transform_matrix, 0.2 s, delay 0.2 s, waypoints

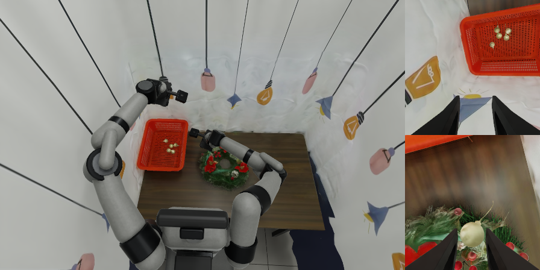R 483 -14 143, 21 28 -94, 94 -32 12, 29. L 521 162 460, 26 -1 -97, -95 18 -26, 33. Camera -106 -37 1244, 51 3 -86, 4 -100 -1
right matrix: 0.266 0.941 0.211 0.483 0.905 -0.319 0.281 -0.014 0.331 0.116 -0.936 0.143; gripper: 0.029
left matrix: -0.177 -0.949 0.262 0.521 -0.983 0.182 -0.005 0.162 -0.043 -0.258 -0.965 0.460; gripper: 0.033

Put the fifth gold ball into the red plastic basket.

right matrix: 0.219 0.950 0.223 0.480 0.924 -0.275 0.266 0.022 0.314 0.148 -0.938 0.147; gripper: 0.008
left matrix: -0.178 -0.949 0.262 0.521 -0.983 0.184 -0.005 0.163 -0.044 -0.258 -0.965 0.460; gripper: 0.034
